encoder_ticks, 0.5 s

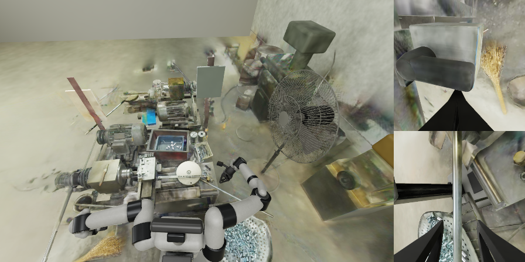R joints -56 56 -63 -81 30 38 -87, 379 -248 184, -40 57 -72, 69 -33 -65, 41. L joints 0 96 -58 -80 -6 -18 5, 138 565 -7, 30 5 -95, -94 -14 -31, 0. Camera -114 -61 1286, 66 0 -75, 2 -100 2
1407,2685,1337,1129,2384,2476,1054,41,2051,3139,1385,1140,1975,1846,2108,0

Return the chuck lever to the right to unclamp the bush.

1393,2682,1328,1147,2386,2463,1047,42,2025,3205,1361,1108,1995,1814,2108,0
